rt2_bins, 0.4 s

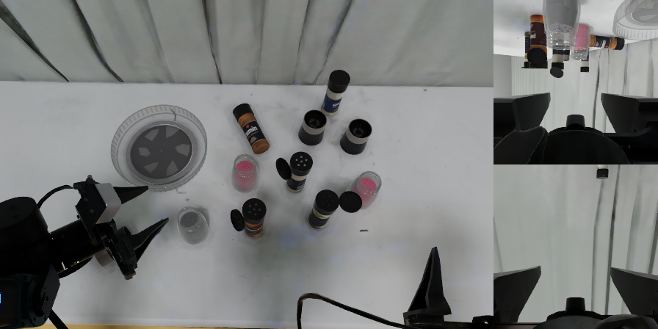R 248 -254 277, 100 -2 0, 2 100 1, 84. L 346 162 152, 57 -78 -25, 80 60 -3, 65. Camera 149 1 719, 44 2 -90, 3 -100 -1

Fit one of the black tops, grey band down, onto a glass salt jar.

0 128 128 128 128 128 128 0 113 160 106 173 159 128 12
